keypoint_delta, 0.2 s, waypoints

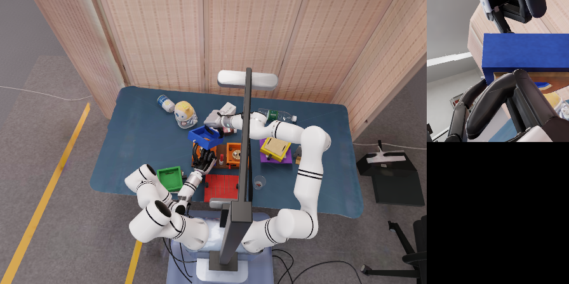R 20 1013 610, -4 94 -33, -77 18 61, 30, tips -17 92 123, -33 117 147, -32 73 91, -46 74 76, -62 80 65. L -56 1050 590, -41 -46 79, 60 51 61, 31, tips 17 90 118, 41 118 147, 35 74 84, 48 75 70, 64 78 60. Camera 1301, 1 87 49, 100 -1 0

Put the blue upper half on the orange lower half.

R499511494509499497497502504t500500500i500500500m500500500 L500500500481484481519516519t500500500i500501500l500500500
